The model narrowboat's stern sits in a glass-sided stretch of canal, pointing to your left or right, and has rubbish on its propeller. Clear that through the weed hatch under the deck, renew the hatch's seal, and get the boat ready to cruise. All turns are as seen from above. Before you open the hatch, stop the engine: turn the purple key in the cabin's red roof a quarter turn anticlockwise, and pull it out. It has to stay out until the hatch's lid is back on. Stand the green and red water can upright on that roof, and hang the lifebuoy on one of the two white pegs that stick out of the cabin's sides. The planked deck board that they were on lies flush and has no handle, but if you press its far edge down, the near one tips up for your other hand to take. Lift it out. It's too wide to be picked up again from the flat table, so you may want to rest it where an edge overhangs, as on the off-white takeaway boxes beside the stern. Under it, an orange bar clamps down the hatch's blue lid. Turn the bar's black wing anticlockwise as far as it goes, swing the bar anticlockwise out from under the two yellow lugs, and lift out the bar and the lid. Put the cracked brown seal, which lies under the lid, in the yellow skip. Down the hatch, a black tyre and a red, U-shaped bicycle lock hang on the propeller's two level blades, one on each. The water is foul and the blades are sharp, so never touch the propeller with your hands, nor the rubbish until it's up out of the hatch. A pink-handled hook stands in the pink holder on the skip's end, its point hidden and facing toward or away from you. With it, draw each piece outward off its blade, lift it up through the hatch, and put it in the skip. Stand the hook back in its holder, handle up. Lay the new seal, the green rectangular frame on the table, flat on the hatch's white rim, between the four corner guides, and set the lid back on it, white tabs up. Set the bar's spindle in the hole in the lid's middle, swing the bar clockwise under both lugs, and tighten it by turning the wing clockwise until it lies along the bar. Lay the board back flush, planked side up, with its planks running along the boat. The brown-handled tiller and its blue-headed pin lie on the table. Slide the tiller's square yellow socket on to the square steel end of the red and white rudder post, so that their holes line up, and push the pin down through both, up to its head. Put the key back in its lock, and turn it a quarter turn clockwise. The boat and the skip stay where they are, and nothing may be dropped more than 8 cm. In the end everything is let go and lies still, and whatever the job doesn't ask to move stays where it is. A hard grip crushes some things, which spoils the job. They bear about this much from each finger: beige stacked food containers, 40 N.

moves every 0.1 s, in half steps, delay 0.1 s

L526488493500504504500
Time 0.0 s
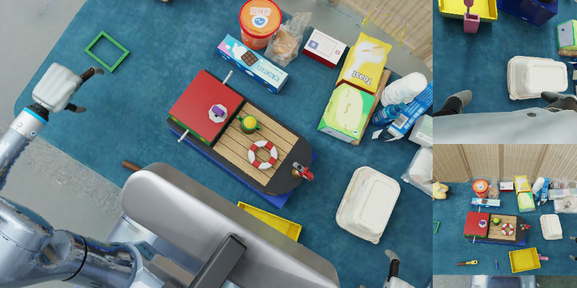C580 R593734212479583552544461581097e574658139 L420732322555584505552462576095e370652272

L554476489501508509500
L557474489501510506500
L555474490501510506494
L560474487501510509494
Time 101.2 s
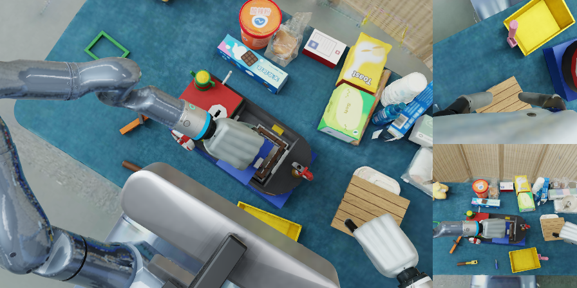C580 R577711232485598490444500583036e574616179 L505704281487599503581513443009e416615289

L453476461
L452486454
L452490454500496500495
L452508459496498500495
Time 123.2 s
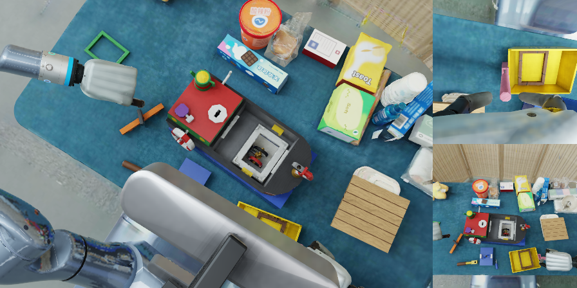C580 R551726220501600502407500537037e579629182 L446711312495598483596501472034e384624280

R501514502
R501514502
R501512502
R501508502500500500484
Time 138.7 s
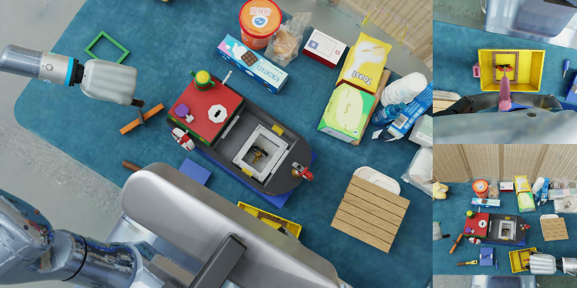C580 R532720227500600500406500535015e574619184 L446711312495598483596501472036e384624280

R504512514
R503510517
R502510515
R501516509
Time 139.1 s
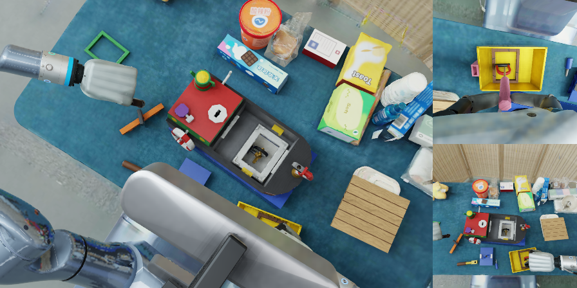C580 R533723229500600500407500536015e575622186 L446711312495598483596501472036e384624280

R500520504
R498514501
R499504503
R494498490
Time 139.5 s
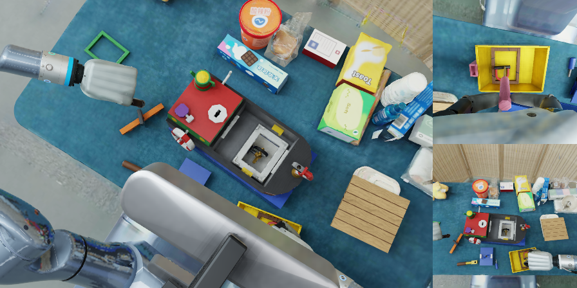C580 R533726230500600500406500535015e576624186 L446711312495598483596501472036e384624280

R489496474
R491472477
R498450489
R506420513
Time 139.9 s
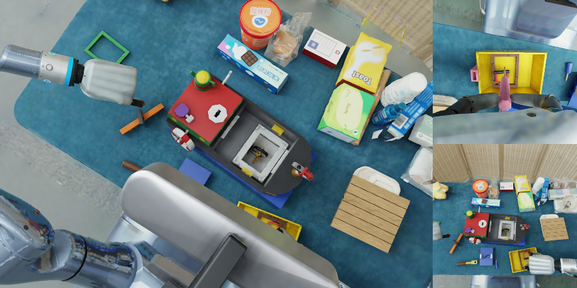C580 R532718226499600499407499536015e573618183 L446711312495598483596501472036e384624280

R510404529
R513412537
R512428532
R509460518
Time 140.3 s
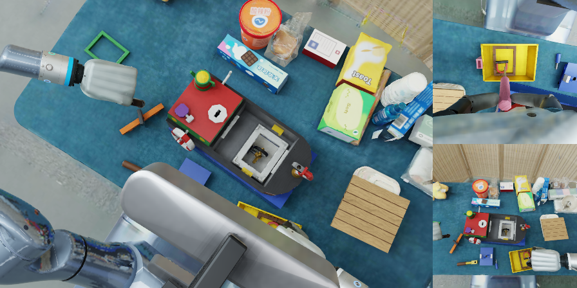C580 R534704231499600499407499536015e568609180 L446711312495598483596501472036e384624280

R502486508
hold
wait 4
R498476515498498501490
R497454530
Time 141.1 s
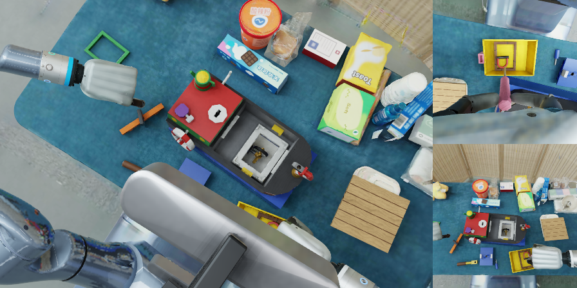C580 R534699234499600498407499536015e565605180 L446711312495598483596501472036e384624280

R496436556503496498490
R496430570503496498490
R494446576503494498490
R492466572503494498490
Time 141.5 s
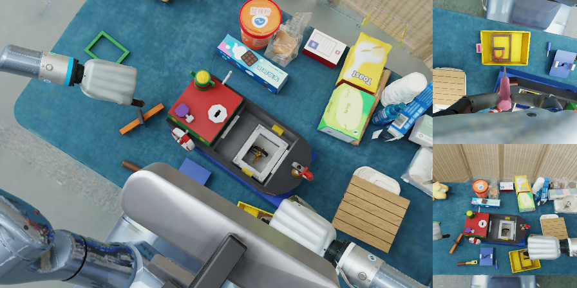C580 R534688246499600499406500534015e562602182 L446711312495598483596501472036e384624280

R492478563
R491488566
R493498570501498502490
R492504568
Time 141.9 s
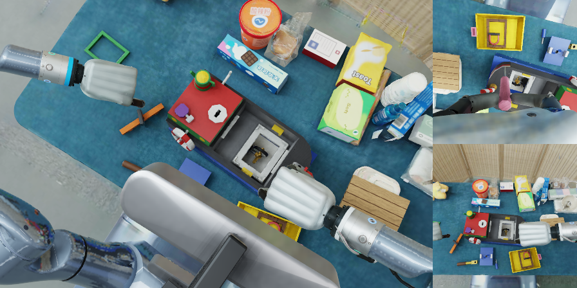C580 R532686259500600499405500532015e561605191 L446711312495598483596501472036e384624280

R492506568501496502490
R491510571
R491512566
R490526553500496500490
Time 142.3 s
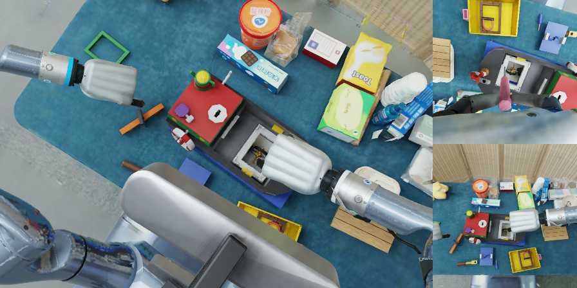C580 R531688275499600500405499530015e561613202 L446711312495598483596501472036e384624280

R493534542
R494536532
R496530524
R497526511
